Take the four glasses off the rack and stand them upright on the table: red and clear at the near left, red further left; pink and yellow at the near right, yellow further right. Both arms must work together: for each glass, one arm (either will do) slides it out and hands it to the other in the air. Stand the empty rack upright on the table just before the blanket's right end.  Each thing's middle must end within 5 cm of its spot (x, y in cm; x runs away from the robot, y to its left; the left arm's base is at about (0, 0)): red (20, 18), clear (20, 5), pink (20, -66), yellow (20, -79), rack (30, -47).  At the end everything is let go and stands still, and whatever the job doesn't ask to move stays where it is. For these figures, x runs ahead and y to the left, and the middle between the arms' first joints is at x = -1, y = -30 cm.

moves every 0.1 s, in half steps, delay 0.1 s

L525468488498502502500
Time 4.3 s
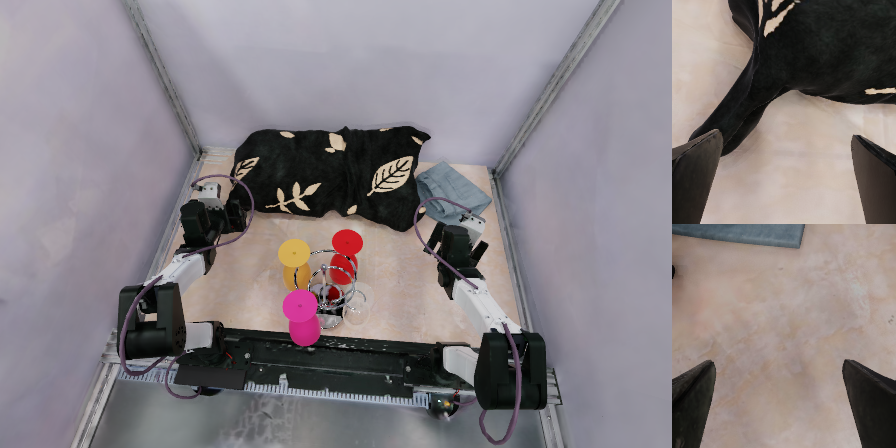C558 R590724370541555573586503449089 L425717401512535593599489492089

L552436475496506504500
L572406459496510504500
L576382455499510506500
L567394443495508507500
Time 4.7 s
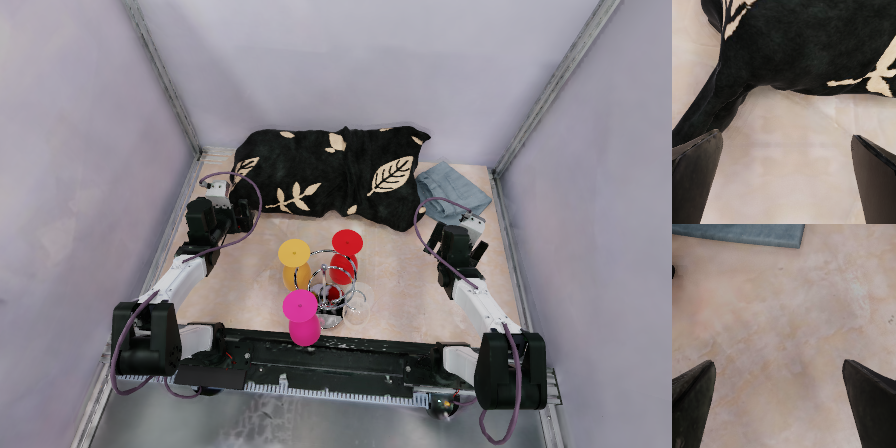C558 R590724370541555573586503449089 L434708397518536592598491485089

L562420434487506507500
L557434424481506508500
L553434421481506510500
L548428415483506510500
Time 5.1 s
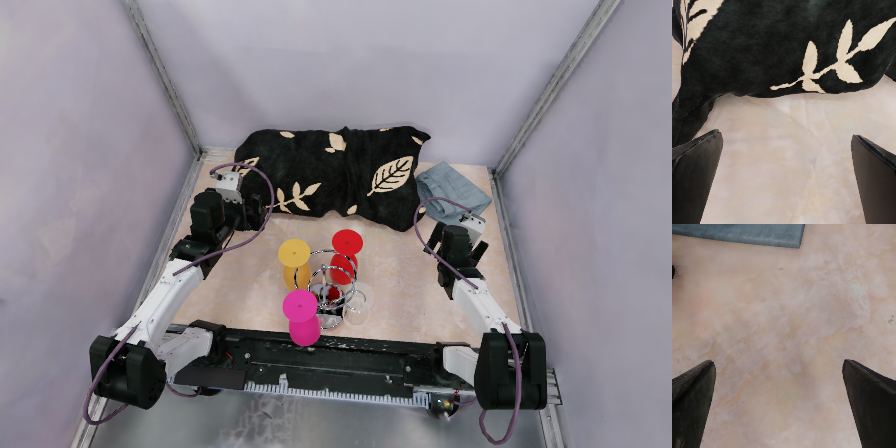C558 R590724370541555573586503449089 L447692388525537590597493476089

L544428411485508511500
L539434404485508511500
L535440400485510513500
L529460401485508513500
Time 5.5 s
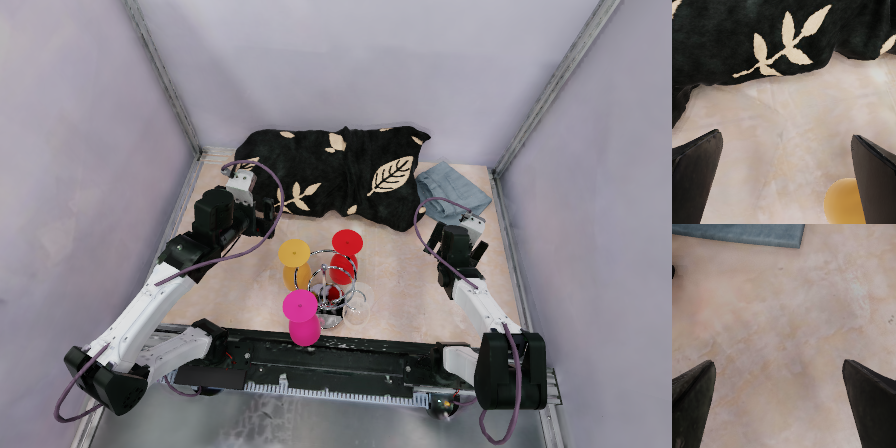C558 R590724370541555573586503449089 L459679374534541585594495465089

L519474408485508515500
L509488421487504515500
L509496427487504515500
L513502426489506515500
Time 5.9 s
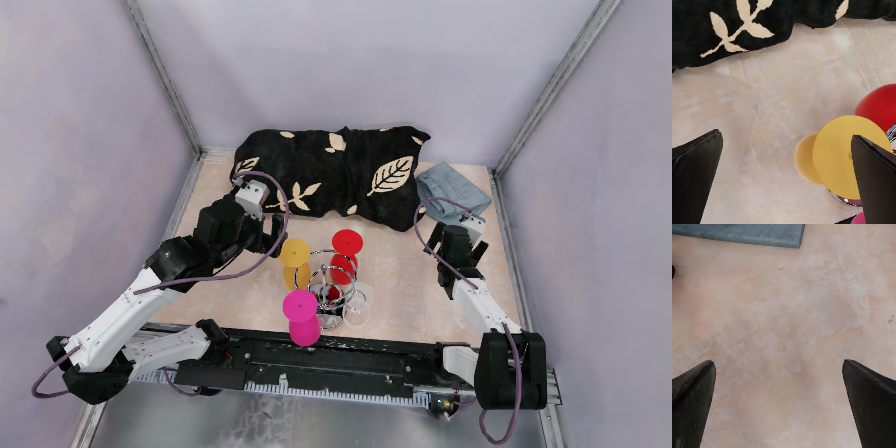C558 R590724370541555573586503449089 L466673359541547578589497455089

L512506439489506515500
L509518451491504515500
L503524468493500515500
L502526474495498513500
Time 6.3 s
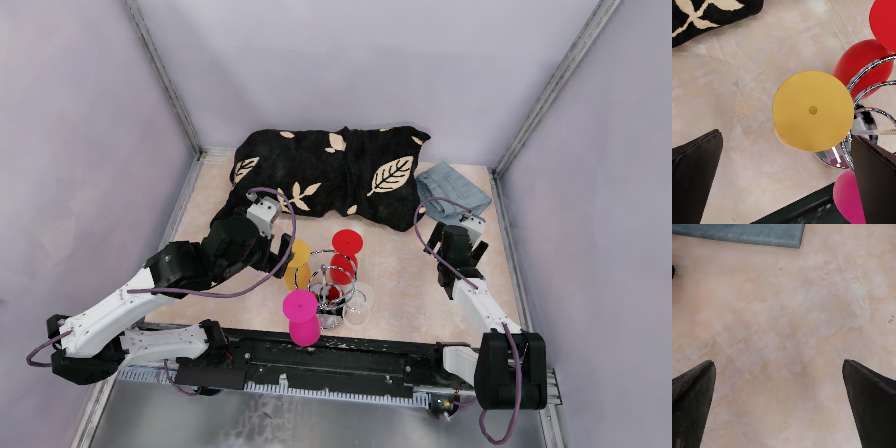C558 R590724370541555573586503449089 L471675348545554571585500447089

L504526478497500510500
L500526484499498510500
L499526488499498510500
L499526492499496510500
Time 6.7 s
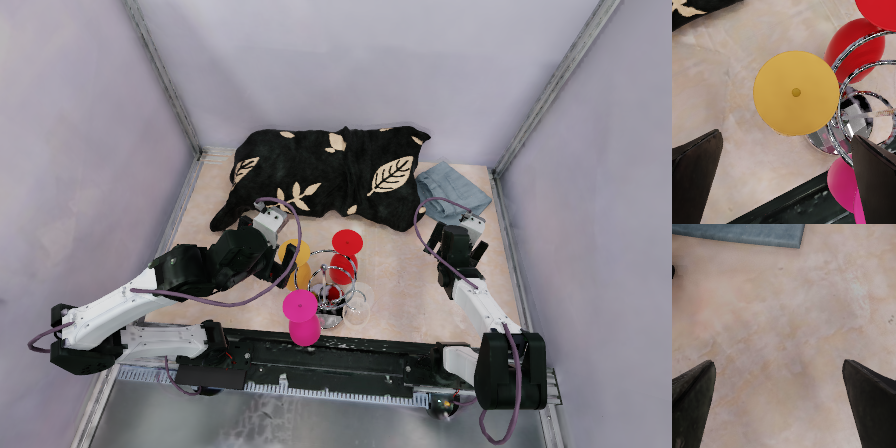C558 R590724370541555573586503449089 L473678343546557568582501443089

L497522494499496510500
L498512500501496506500
L498500502502498502500
L496498504
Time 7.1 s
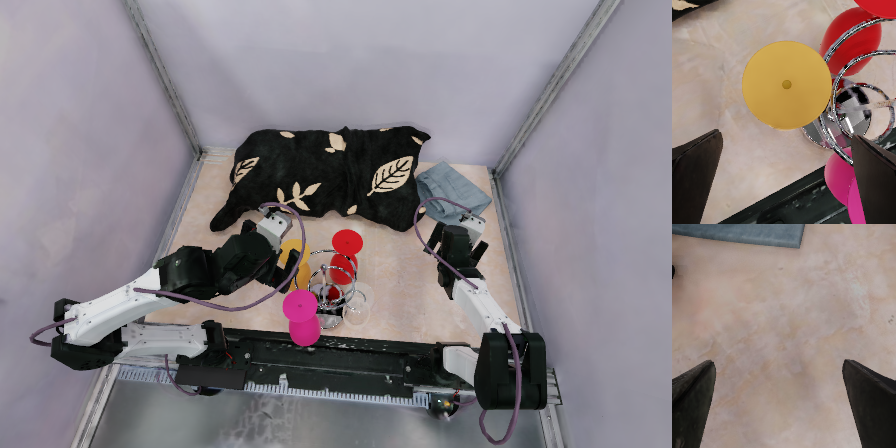C558 R590724370541555573586503449089 L474679341546559567582501443089

L496498504
L496498504
L496498504
L496498504
L496498504
L496498504
hold
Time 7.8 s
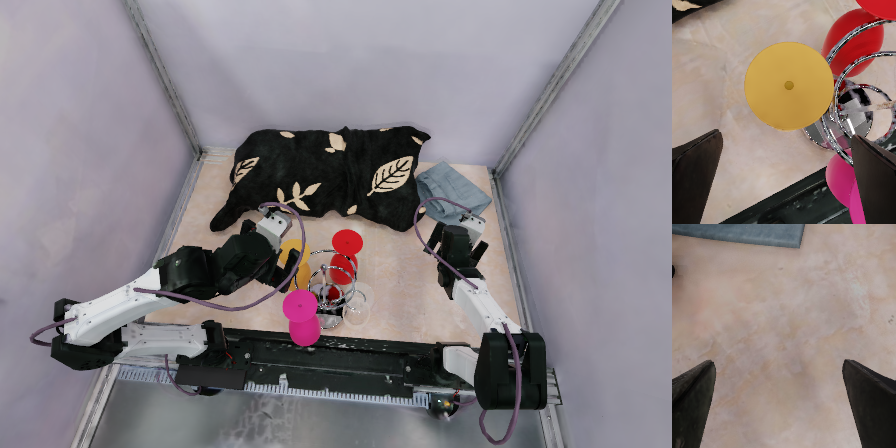C558 R590724370541555573586503449089 L473679342545558567582502443089

hold
L505528512
L512556519
L521578526
L522554522
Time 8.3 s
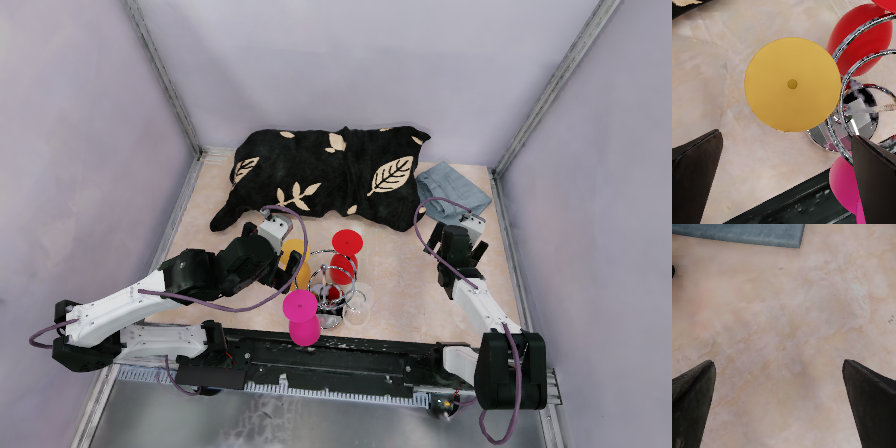C558 R590724370541555573586503449089 L473687343542560568584504445089

L535536527501506494500
L535540527498508502500
L533538525498508502500
L533526525498508502500
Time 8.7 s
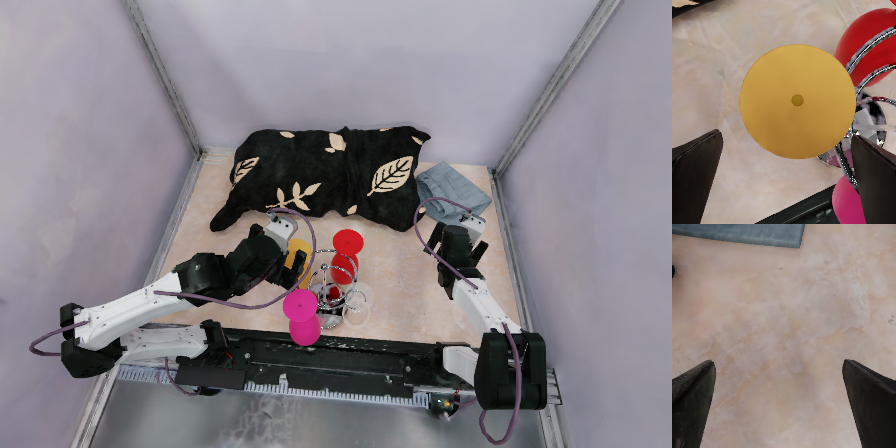C558 R590724370541555573586503449089 L476691348543558570584503446089

L532512523500508500500
L528498523500508498500
L530494521502508496500
L528488517501508494500
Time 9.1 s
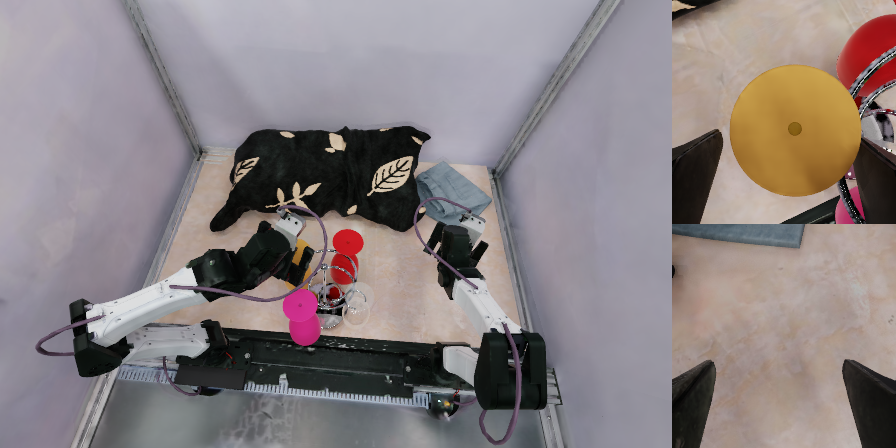C558 R590724370541555573586503449089 L478694351541560569584505446089

L530480515503508492500
L525478512501508490500
L519482506501506492500
L512486503499506494500
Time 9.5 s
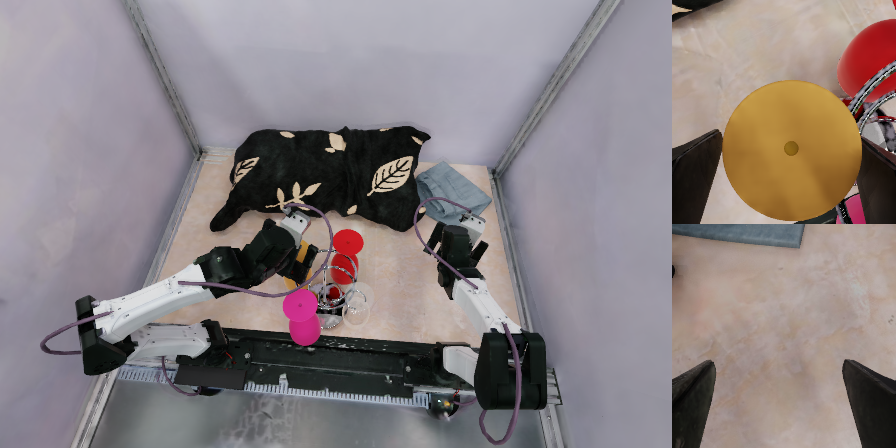C558 R590724370541555573586503449089 L480695353541560569584505446089

L510486501501506494500
L512486499501506494500
L510486501501506494500
L510486501501506494500
L512488501501506494500
L512488501499506494500
L512488501499506494500
L510488501500506496500
L510488501502506496500
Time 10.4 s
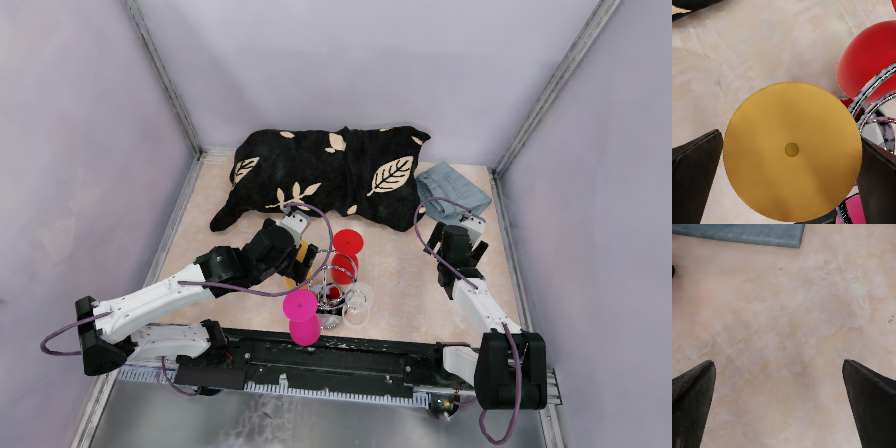C558 R590724370541555573586503449089 L480695353542560568584504445089

L510488501502506496500
L510488501502506496500
L510488501502504496500
L510488501502504496500
L510488501499504494500
L512480501500502496500
L514472501500500498500
L514472503
L508478501
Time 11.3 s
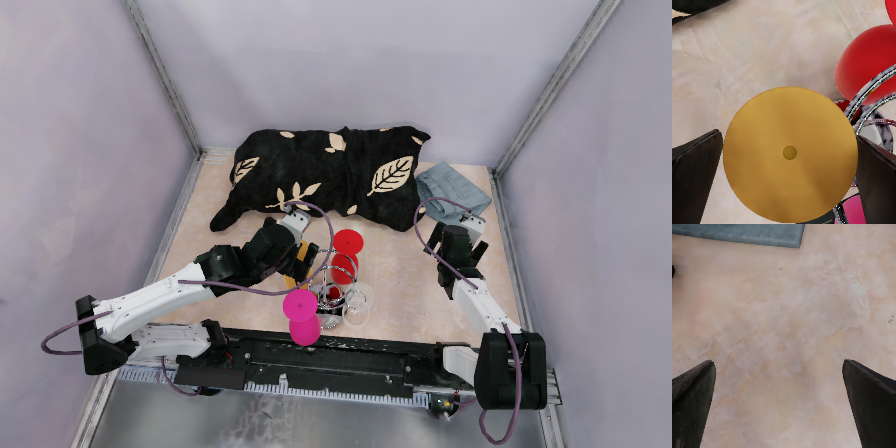C558 R590724370541555573586503449089 L481693354542559568583504445089

L500490498500498500473
L500494496500498500473
L500492498500498500481
L500492498500498500486
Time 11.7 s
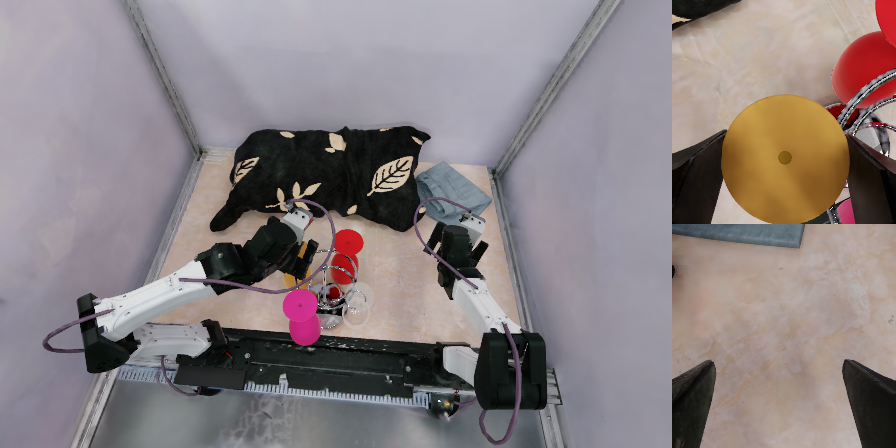C558 R590724370541555573586503449089 L482692354542559568583504445076

L500492500500498500486
L500492500500498500486
R484486500503496508500 L502462502502498498490
R468470501507494515500 L502432504503498494490
R470470501507494515500 L504434504503498494490
R462452502514494521500 L496442500503500494490
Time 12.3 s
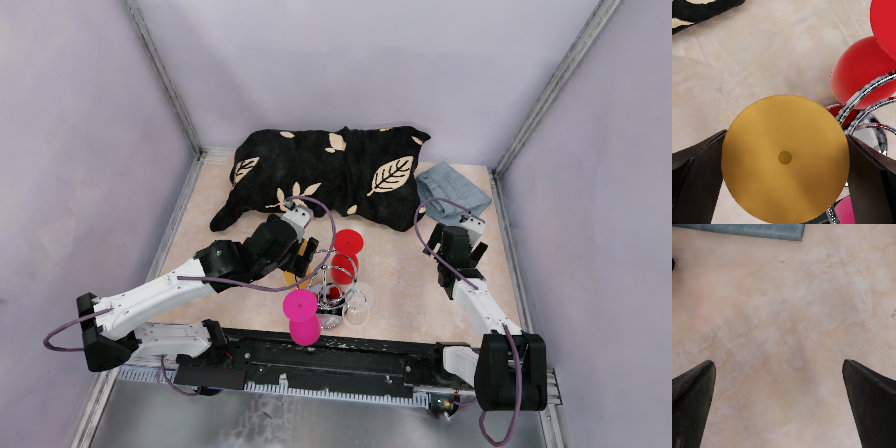C558 R588724369538557573587506450089 L482686354544557569583503445076

R456440502517494527500 L488466497500502498490
R446428499519492532460 L470488499496502504490
R440420500520490536460 L458496504
R437422494520490536467 L451492509
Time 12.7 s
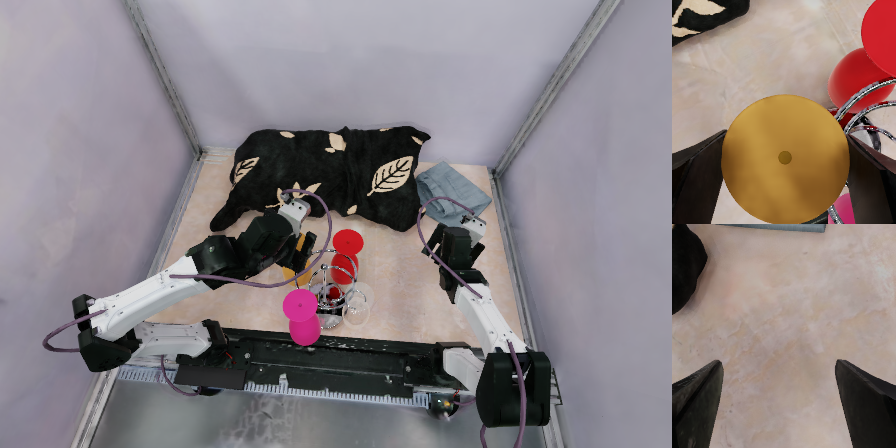C558 R584719368531557576586516453065 L480684354543558569584503446076

R437428490516490537494 L451492509498506502490
R436430486514490537500 L455484508500510502490
R438428486514490539500 L457478510500512502490
R442426485514492537500 L465468531501508492490
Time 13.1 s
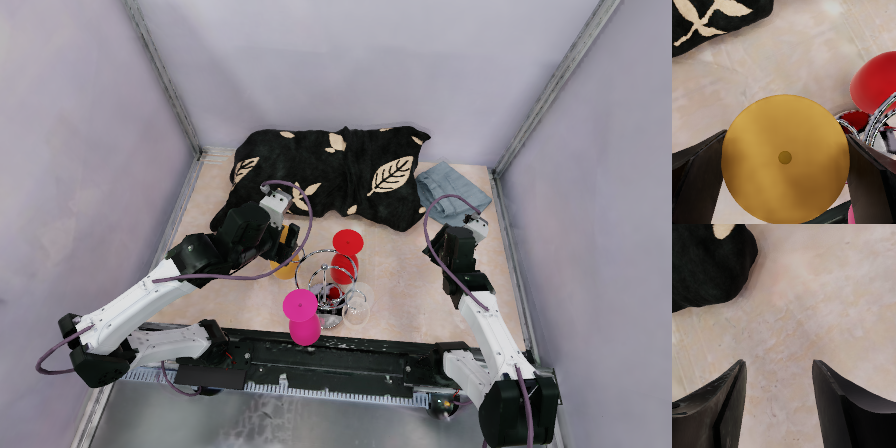C558 R576711366519555581584533458046 L471681358541556571585503448076

R444428483514492537500 L474458549502506482490
R455440488511492529500 L490456545504508480490
R455436486513492529500 L507448554503508468490
R452432482513492531500 L518438563504506455490
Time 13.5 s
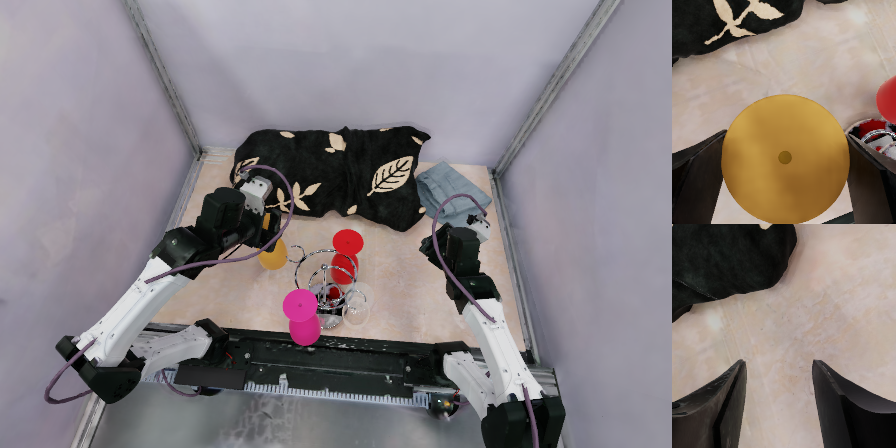C558 R570704364510553584580547461046 L463678365540556573588499453076

R459438488512492525500 L525444552504508459490
R458430486513492527500 L527438552504506455490
R456428484513492529500 L536432545503508449490
R450422477513490535500 L538418545502508440490
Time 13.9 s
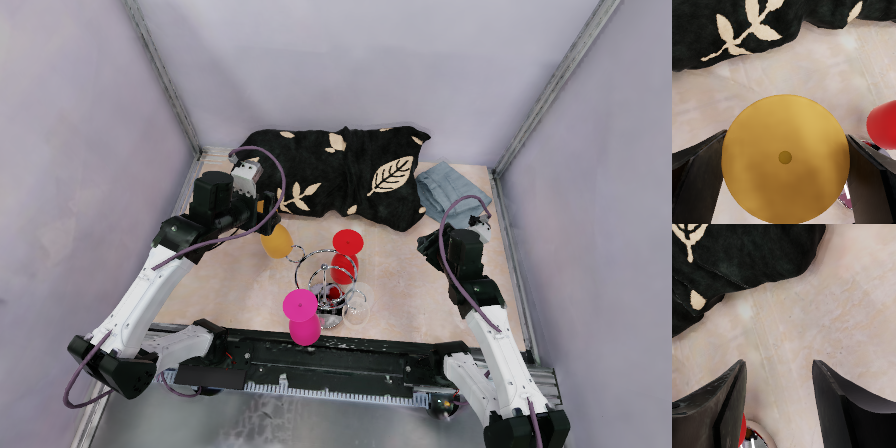C558 R564698361501551586574557465046 L463676374546552572588483455076

R445414473516488537500 L535410549502504436490
R447410471516488539500 L541410534498508436490
R447412471514488539500 L544408524496510436490
R449414469514488539500 L543406510494512436490
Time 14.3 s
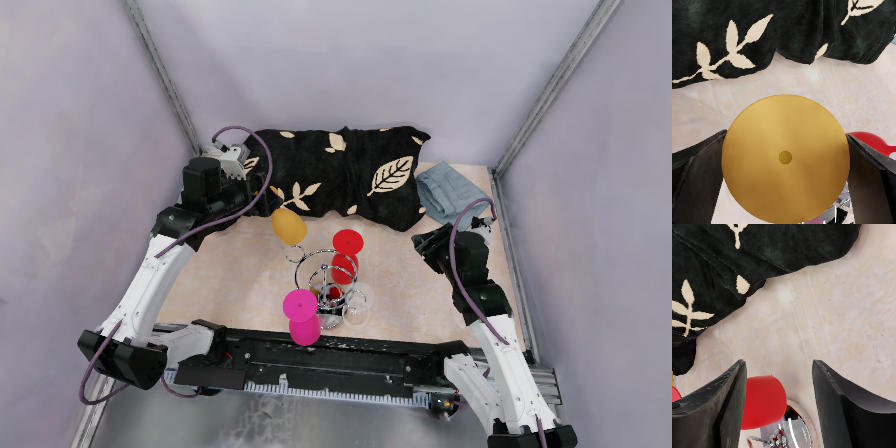C558 R558690358491546588567569471046 L464670381554543572584463460076

R451414468512488539500 L542408502492512436490
R453412466512488539500 L541420492488514437490
R455410466512486539500 L541432486482514437490
R454410464512486537500 L542434478482516439490
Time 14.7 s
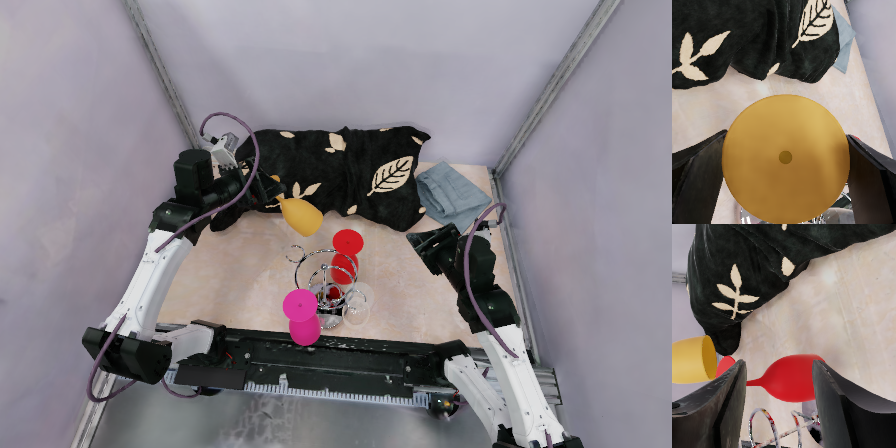C558 R552680354480539590555580478046 L467663382564532570571440463076

R456412464512486537500 L541436470480518440490
R456406462514486539500 L547448461478520442490
R458402464516486539500 L552454453475522444490
R463398465516486541500 L553460449475524446490
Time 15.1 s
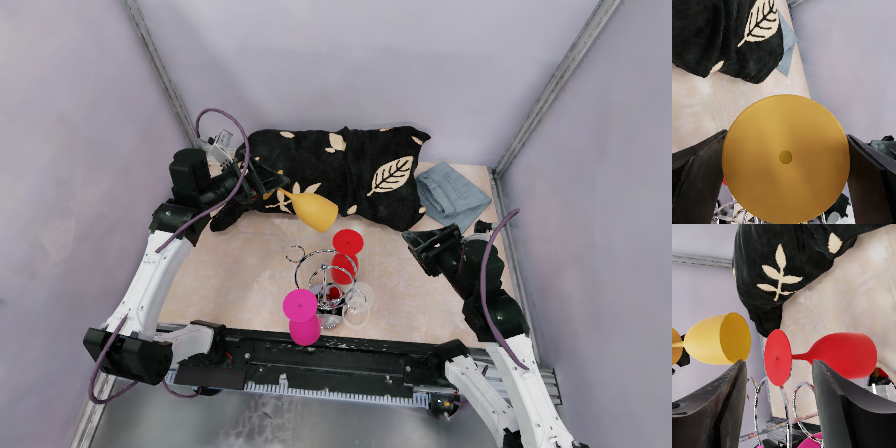C558 R545670348468530590541590484046 L473656379574521564549418470076

R463392465518486540500 L555464449473524448490
R467392469518488540500 L555474447471526449490
R469388471520488540500 L553478447471526450490
R470388479518490540500 L551480445469526451490
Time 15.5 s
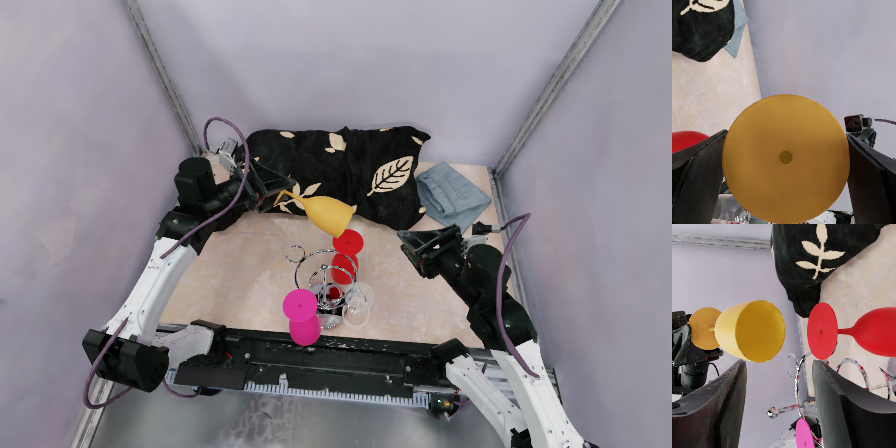C558 R541662344459524588529595488046 L479655374581514557531407479076

R468390485518492540500 L551480443471526452490
R475408490515494533500 L536476454480520464490
R476418498515496529500 L528474461485518467490
R478426506512500525500 L521472468489514471490
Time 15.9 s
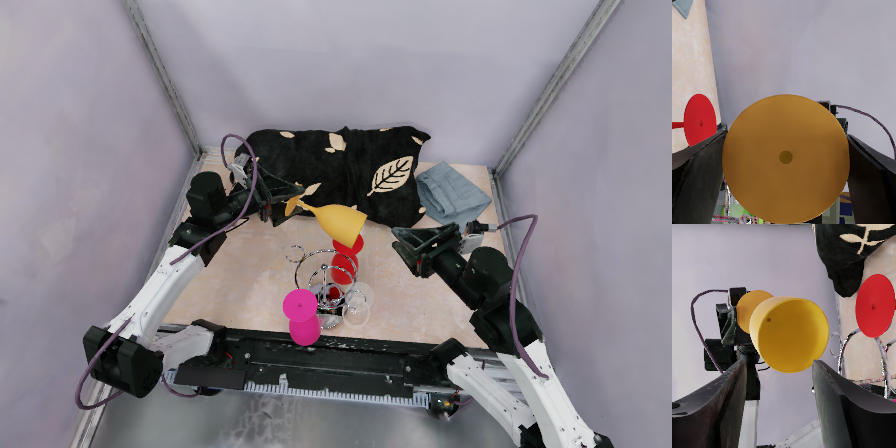C558 R535654341451515586515599492046 L486656368587506548510401493076

R476426504514500523500 L521478468490514475490
R478426502514498523500 L519484470490514477490
R488428503514500521500 L514484475492510481490
R496438502514502517500 L508490483495508486490
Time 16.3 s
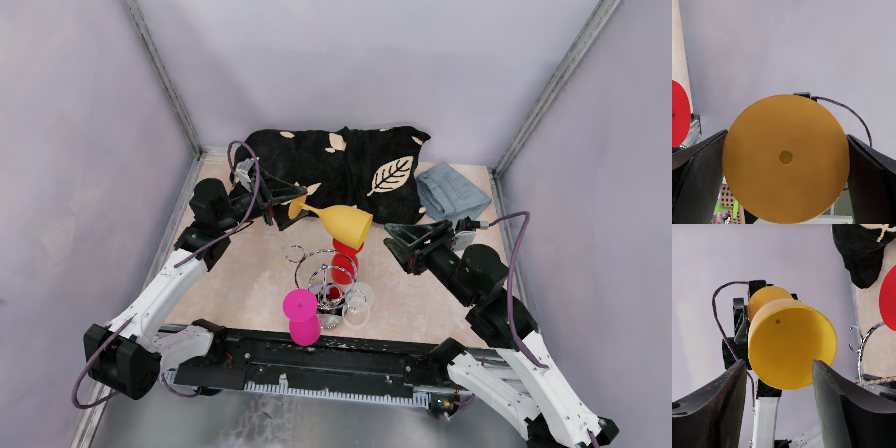C558 R531651342448512585510599492046 L488655366589501545502400498076

R500446498513500513500 L505496489495506492490
R500456496511500511500 L504500496496504496490
R502464496511500507500 L502508498496502500490
R502464496509500507500 L502510500
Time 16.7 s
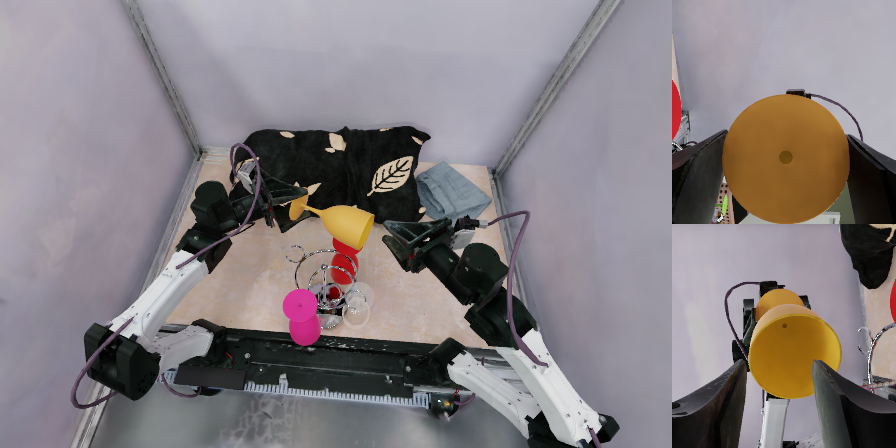C558 R530650342448510585508599493046 L489655365590499544499400501076

R502464496511500507500 L504510498
R502464496511500507500 L504508498
R502464496511500507500 L504508498
R502464496511500507500 L502508498
R502464496511500507500 L504508498
R502466496509500507500 L504508498
R504470496509500505500 L504508498
R504476498507500505500 L504508498
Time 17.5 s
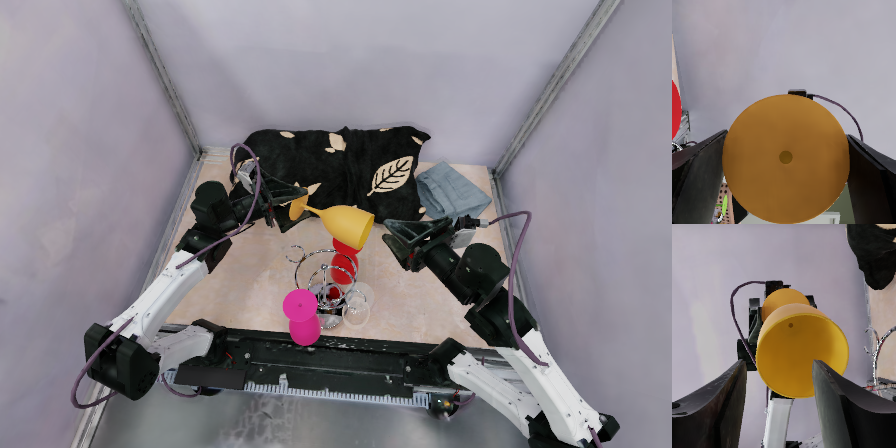C558 R530648342448508585507600495046 L489655365590499544499400501076

R502484498 L504508498
R502488498 L502508498
R502490498 L502508498
R502492498 L502506498
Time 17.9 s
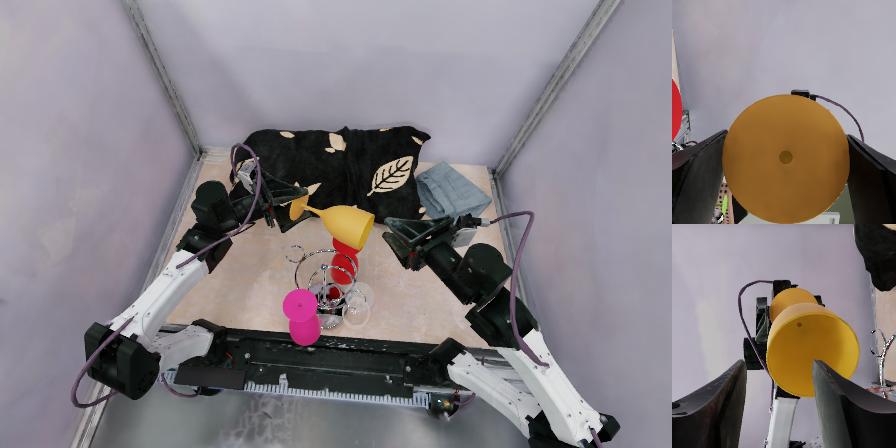C558 R530646342448506585506600497046 L489656365590500544499400501076

R502492498 L502506496
R502492498 L502504496
R502492498 L502504496
R502492498 L502504496
R502492498 L502504496
R502492498 L502502496
R502492498 L502502496
R502494498 L502502496
R502496498
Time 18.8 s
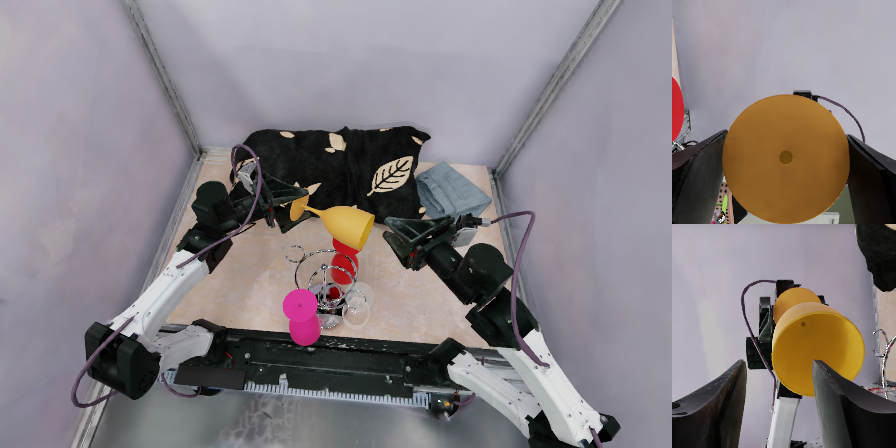C558 R530646342448505585505600497046 L489656365590500544499400502076

hold
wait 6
R473506511498502500500
R451510517
R444512521
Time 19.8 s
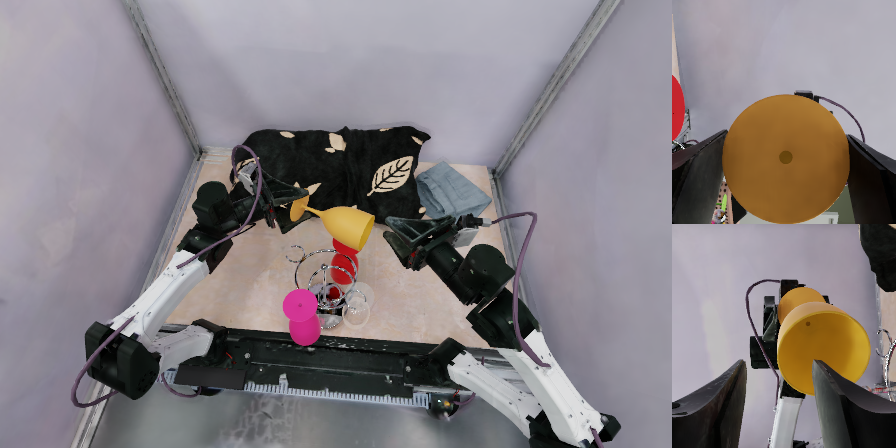C558 R529645341447504585504600498046 L489657365590500544499400502076

R451510533498506500500
R465506537498510502500
R471498531500510504500
R478496520500506502500
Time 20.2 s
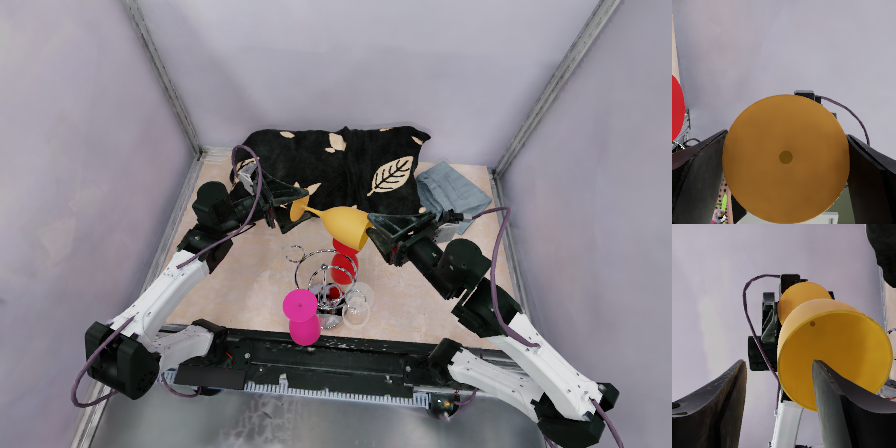C558 R521645344447504585504600497046 L489657365590500544499400502076

R481496516
R485492515502504502500
R483490512
R483492512
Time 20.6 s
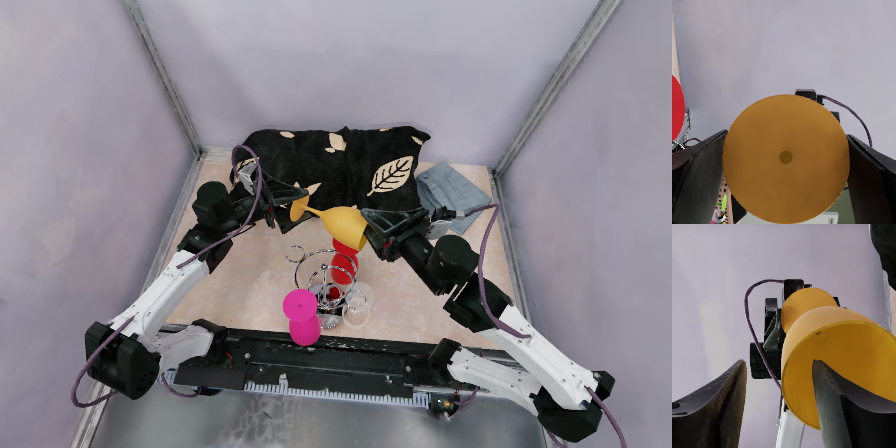C558 R518645347448503585503600498046 L489657365590500544499400502076

R487502507
R492510503500500496500
R494516501
R494520501497498494500
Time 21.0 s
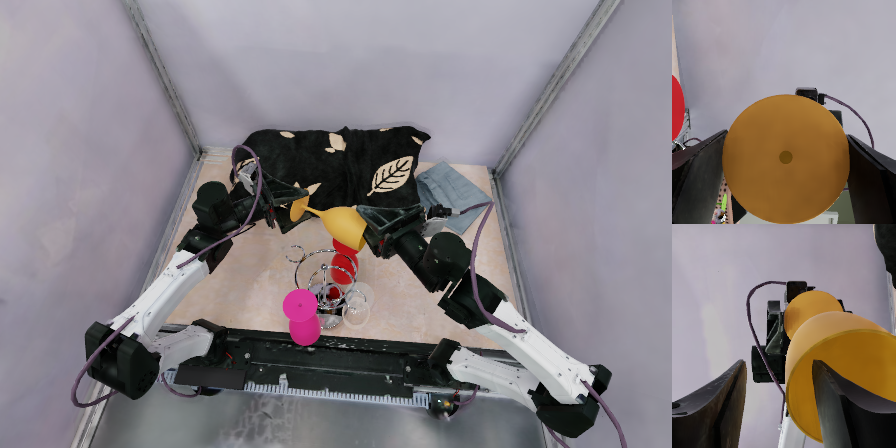C558 R516644348448503586502600498046 L489657365590500544499400502076

R494520501497498494500
R494520501497498494500
R496520500497500494500
R496518500497500494500
R496520502497500494500
R494520501497500494500
R494518501497498494500
R494518501497498494500
R494518501497498494500
R496518502497500494500
R496518502497500494500
R496518502497500494500
R496518502497500494460
R496518502497500494460
R496518502497500494468
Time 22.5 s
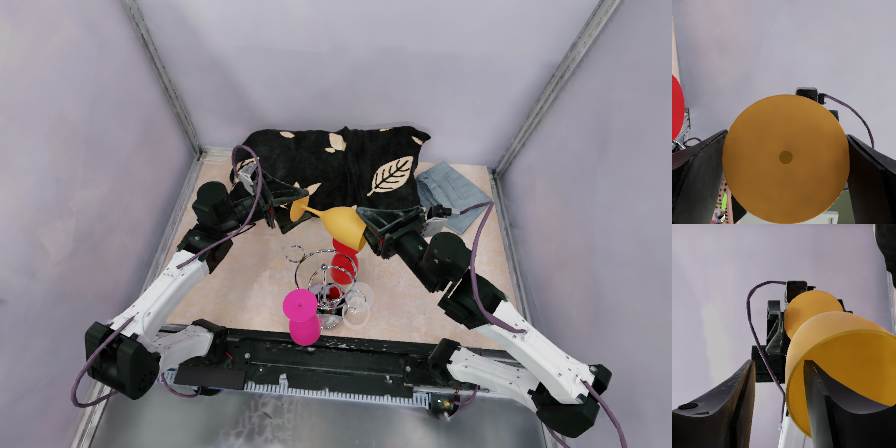C558 R516645348448504585504600497006 L489656365590499544498400503076

R496510500500500496495 L500504500
R496510500 L500504500
R496510500 L500504500
R496510500 L500504500500500502514
R496510500 L500504500500500502513
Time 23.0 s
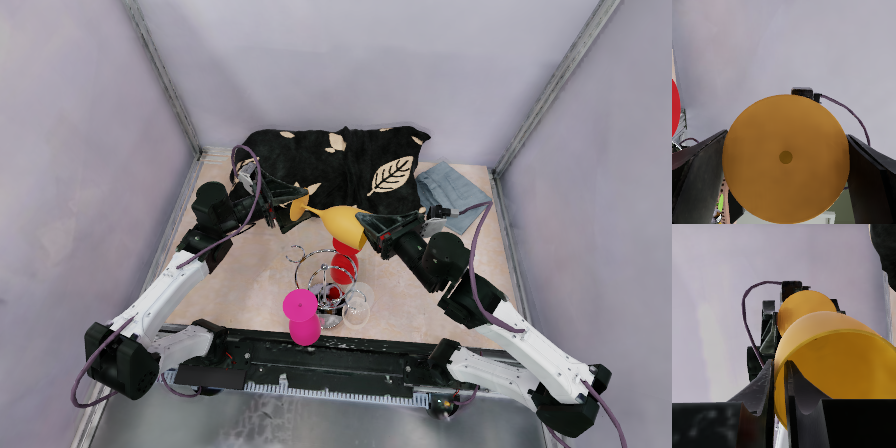C558 R516645348448504586503600497006 L489656365590499544498400503077

R496510500 L500504500500500502512
R498510500 L500504502
R498508500 L500504502
R500506500
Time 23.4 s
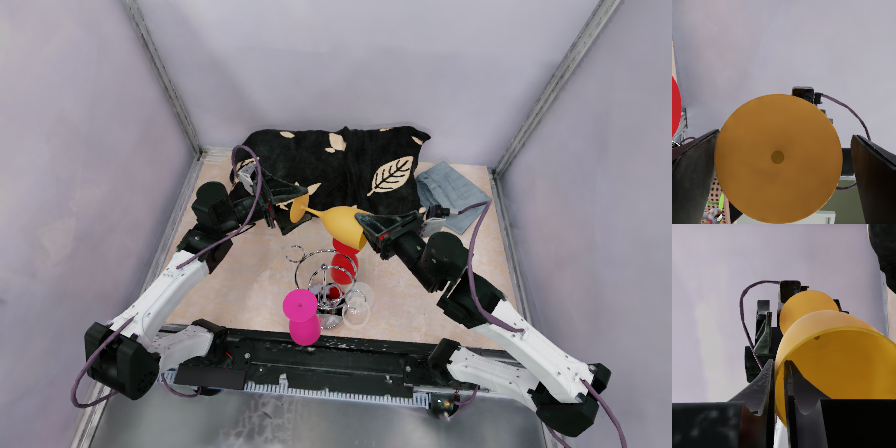C558 R516646348448505585505600497005 L489656365590500544498400503088

R500506500
R522490496502502500496 L473492513504502500500
R545474492504502500496 L448484523506504497500
R553468491506504499496 L440480526506506497500
R573478503501510488496 L433468512510504501500
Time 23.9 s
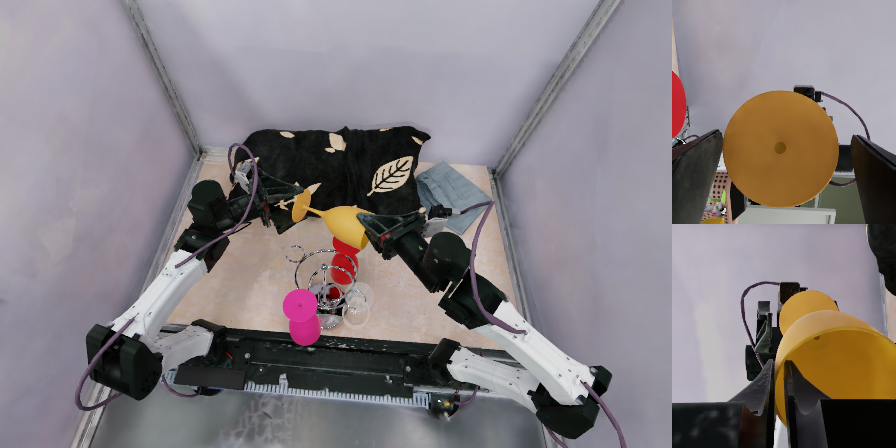C558 R518646348450505586505600498005 L485656367590500544499400503088

R576488513496512478496 L437456490515506507500
R566492516494510476496 L446450479517506508500
R568504516491510471496 L455448468517504512500
R567512512489508467496 L470458459515504515500
